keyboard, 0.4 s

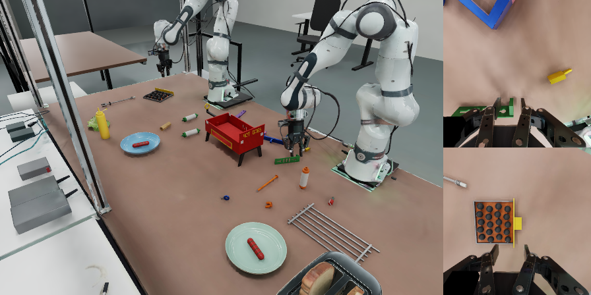R -392 656 1942, 0 100 0, 49 0 87, 51. L 367 783 1132, 7 93 -37, 98 0 19, 38. Camera 806, 0 55 84, 100 0 0

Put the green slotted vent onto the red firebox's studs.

R> f1 w1 x1 L> x1
